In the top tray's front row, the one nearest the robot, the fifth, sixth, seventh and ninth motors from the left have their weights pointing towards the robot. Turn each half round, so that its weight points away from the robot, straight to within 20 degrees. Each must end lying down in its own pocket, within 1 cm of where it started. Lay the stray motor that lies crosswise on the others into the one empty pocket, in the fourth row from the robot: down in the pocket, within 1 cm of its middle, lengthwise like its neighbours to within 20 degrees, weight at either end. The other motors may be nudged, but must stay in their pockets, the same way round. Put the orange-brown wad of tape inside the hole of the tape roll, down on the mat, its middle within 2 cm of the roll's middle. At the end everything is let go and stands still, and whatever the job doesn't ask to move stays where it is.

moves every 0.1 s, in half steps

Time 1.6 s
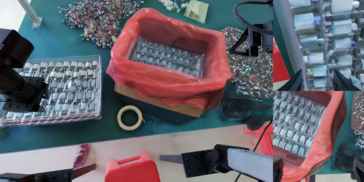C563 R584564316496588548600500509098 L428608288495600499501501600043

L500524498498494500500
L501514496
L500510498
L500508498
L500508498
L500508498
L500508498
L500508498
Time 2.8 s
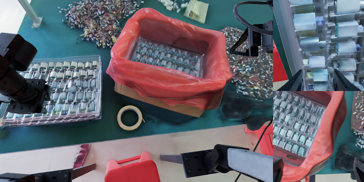C563 R584564316496588548600500509098 L428611288495600498499502600043

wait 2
L498500500502498498500
L496500497503496496500
L497506493
L497508491505498497500
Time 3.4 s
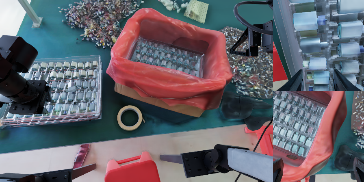C563 R584564316496588548600500509098 L429613287497600498499502600043

L498510489505500497500
L498506489505500495500
L498512498503500494500
L498520500499500496500
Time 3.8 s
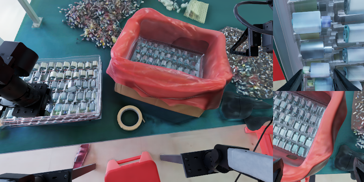C563 R584564316496588548600500509098 L428616287499600499497501600043

L502518502
L502516502496504497500
L502510500
L500504500
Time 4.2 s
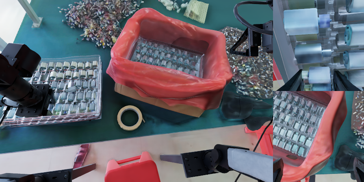C563 R584564316496588548600500509098 L429618287500600498497502600043

hold
hold
L496500497500504500486
L494500499500504502486
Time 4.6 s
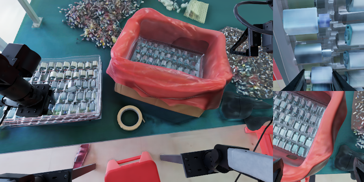C563 R584564316496588548600500509098 L429618287500600498497502600035

L494500499500504502494
L494498499500504502494
L495472503504502503494
L495446507508502501504
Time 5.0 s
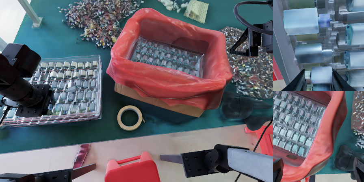C563 R584564316496588548600500509098 L429617287500600497498503600035

L496430511510514502500
L495426517512526502500
L494442513510574502500
L492460513506616503500
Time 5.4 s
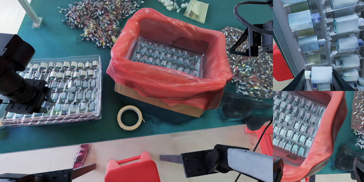C563 R584564316496588548600500509098 L429611287500600496517504599035

L491476507503648505500
L493486505501664506500
L491488505498672510500
L489486504496676511500
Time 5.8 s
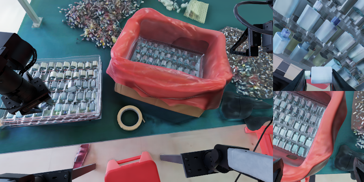C563 R584564316496588548600500509098 L428610287497600497580504560035

L491486503494678511500
L491488503492680511500
L493490505490680510500
L493492505486680510500
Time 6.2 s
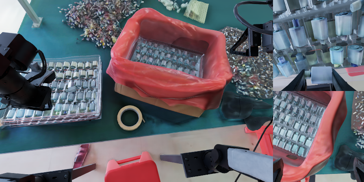C563 R584564316496588548600500509098 L428610287493600497598507479035

L495494503485680507500
L495498505485678506500
L497502506483678503500
L498506502481678503500
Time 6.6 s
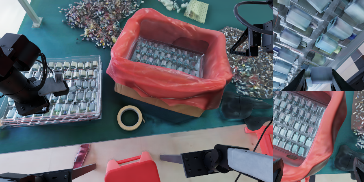C563 R584564316496588548600500509098 L428611287490599497549502413035

L500520500487630506500
L500532500493582505500
L499532496495544507500
L499526496497524508500
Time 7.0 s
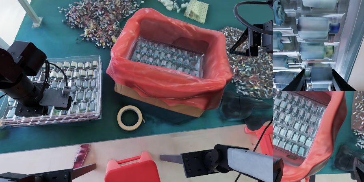C563 R584564316496588548600500509098 L428616287488599498509499400035

L496518497499514506500
L494512499499506506500
L496506499499504504500
hold
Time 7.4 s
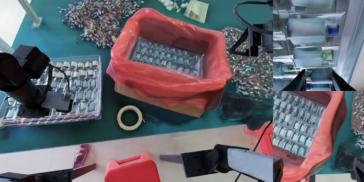C563 R584564316496588548600500509098 L427618286487599497507498400035

hold
hold
L500502500502504502514
L502502500500504500509
L503498496
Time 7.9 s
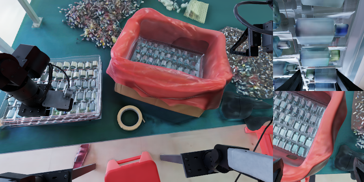C563 R584564316496588548600500509098 L427618288486599500506501400045

L503496492
L502468498502502500500
L504438503504502499500
L511438506503500492500
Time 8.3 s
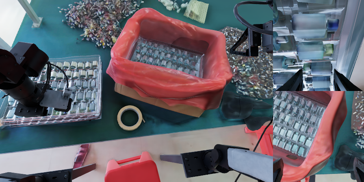C563 R584564316496588548600500509098 L427615287485599497506498400044

L522450514505500485500
L543466522509500473500
L558474526512500466500
L556490514506500466500
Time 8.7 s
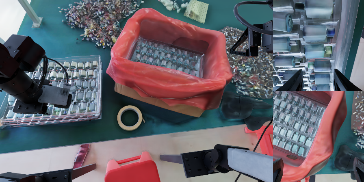C563 R584564316496588548600500509098 L431612288494600498506498400044

L550500503499498467500
L535502498501500480500
L523502494506502491500
L516506491
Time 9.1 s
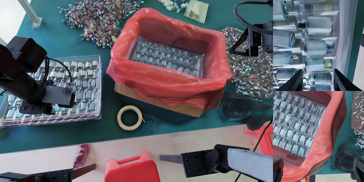C563 R584564316496588548600500509098 L435614288502600498505498400044

L512504490504500499500
L507510497
L506516501502498500500
L502512502502496502500
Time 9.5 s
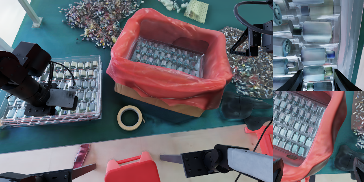C563 R584564316496588548600500509098 L436617288501600499505499400044

L500510502
L500506500
hold
hold
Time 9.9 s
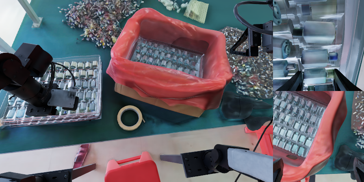C563 R584564316496588548600500509098 L435618288501600500505500400044

hold
L502500498498496500485
L506500499498498498485
L506498499498498498492
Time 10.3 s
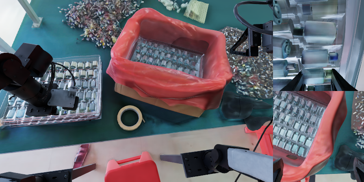C563 R584564316496588548600500509098 L435618288500600499506499400037

L506496499498498498492
L506472503502500498492
L507446507507500497490
L506432511509488497490
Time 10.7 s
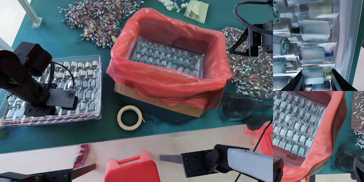C563 R584564316496588548600500509098 L435615287500600497507497400037

L507428515511474496490
L506444515510430500490
L506460513510388504490
L504476513510356504490
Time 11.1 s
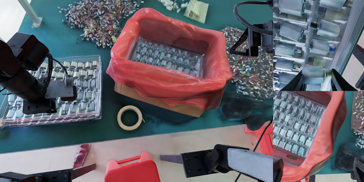C563 R584564316496588548600500509098 L436610288499600498540498408037

L502484514511340504490
L499484516512330502490
L500484514512328502490
L500486514512326502490
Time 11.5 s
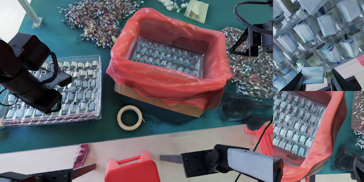C563 R584564316496588548600500509098 L436610288497600498594502465037

L500486512513324504490
L498490510513324504490
L497494508511324504490
L495494507513324504490
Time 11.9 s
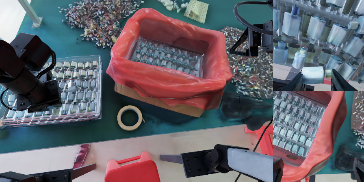C563 R584564316496588548600500509098 L436610288495600498588505548037

L495494507513324504490
L497500508510320500490
L497508506509318495490
L497522504505368495490
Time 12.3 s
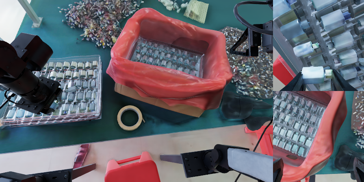C563 R584564316496588548600500509098 L436611289495600499523502597037

L498532498501418494490
L498530498499458494490
L499526496499478494490
L501518496499488494490
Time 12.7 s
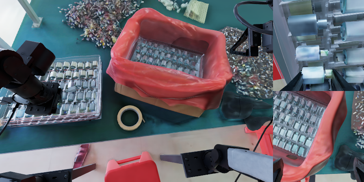C563 R584564316496588548600500509098 L436617288498600498499502600037

L503514494499494494490
L502506498
hold
hold
hold
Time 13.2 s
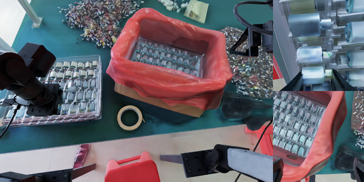C563 R584564316496588548600500509098 L436618288498600498499502600037

hold
hold
hold
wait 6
L498504500500498500514
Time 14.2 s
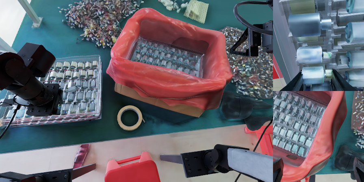C563 R584564316496588548600500509098 L436618288499600498498502600039

L496504499500498500506
L496500499
L495496495
L495466503502498500500
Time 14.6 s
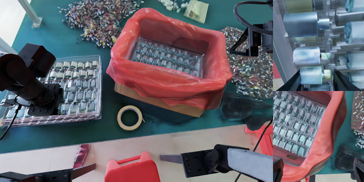C563 R584564316496588548600500509098 L436618288499600499498501600043

L497436508506498499500
L510436512508500503500
L523448520509502508500
L534464524511500508500
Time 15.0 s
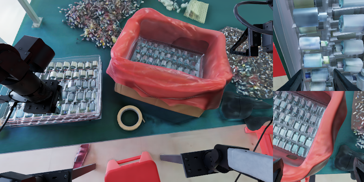C563 R584564316496588548600500509098 L438612289498600498499502600043

L540476529513498508500
L523496510508494503500
L505506493502492498500
L496512487500494498500
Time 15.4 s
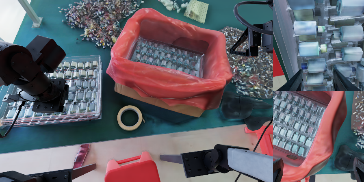C563 R584564316496588548600500509098 L442613289497600499498501600043

L499512484
L501510496503498494500
L498514502499498494500
L500512502
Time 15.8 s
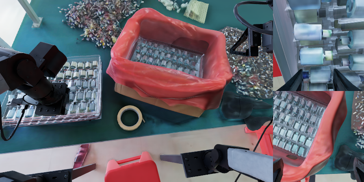C563 R584564316496588548600500509098 L442617288498600499496501600043

L502512502
L504508501
hold
hold
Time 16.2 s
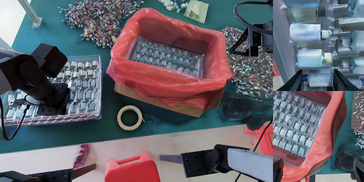C563 R584564316496588548600500509098 L442618289498600498496501600043

hold
L498500498498502500486
L496500499500502500486
L496498501500502500493
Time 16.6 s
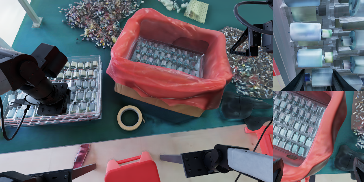C563 R584564316496588548600500509098 L442618289499600498496502600036

L496496501500502500493
L497470504504502501493
L499444508506502499490
L500430512508516499490
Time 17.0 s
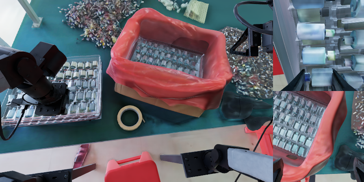C563 R584564316496588548600500509098 L442615288499600496496504600036

L501426516513528498504
L500444514511572496500
L500458514507614495500
L498476512505646493490
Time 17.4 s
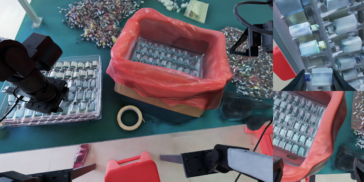C563 R584564316496588548600500509098 L442610288499600497530503595036

L498488512505662493490
L498492510507670493504
L499490508507674495500
L497492506507676495500
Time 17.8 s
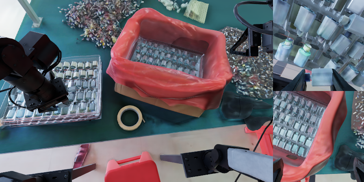C563 R584564316496588548600500509098 L442610289501600497590501544036

L497494506507678493500
L499494504507678493490
L499496504508678491504
L502496502510678491500
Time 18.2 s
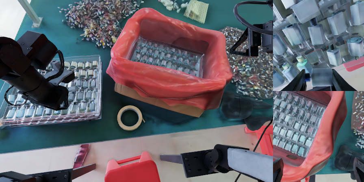C563 R584564316496588548600500509098 L442610289503600497592496462036

L502496502510678491500
L504502503509682495490
L504508503510684500490
L502522502508634503504
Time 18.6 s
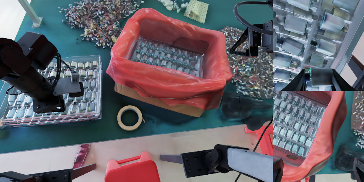C563 R584564316496588548600500509098 L442611289504600497533496406036

L500530500505582505500
L500530498505542507500
L498526498503524507500
L496518499503512507500
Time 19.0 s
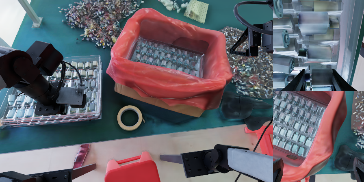C563 R584564316496588548600500509098 L442617288502600498510498400036

L494510501503506507500
L496504501503506505500
L500500502504506503500
L499500504504504503500
L500500502502504502490
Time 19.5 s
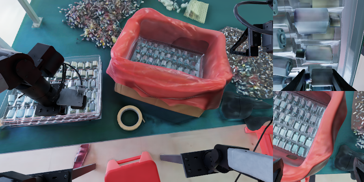C563 R584564316496588548600500509098 L442618288501600498509498400036

L502500502502504500514
L504500503502504500507
L504498503
L503496496
